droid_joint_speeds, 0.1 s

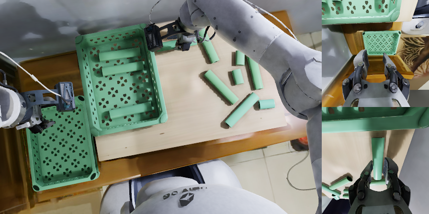R joints -20 -74 1 -47 -32 -54 55, 526 -90 259, -1 23 -97, 100 0 -1, 29. L joints 13 -20 5 -106 30 -52 -49, 361 295 367, 0 -21 -98, -100 1 0, 40. Camera 201 27 1153, 15 -3 -99, -20 -98 0

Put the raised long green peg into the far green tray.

[0.31, 0.19, 0.06, -0.49, 0.72, 0.14, 0.71, 1.00, 0.00, 0.00, 0.00, 0.00, 0.00, 0.00, 0.00, 0.68]
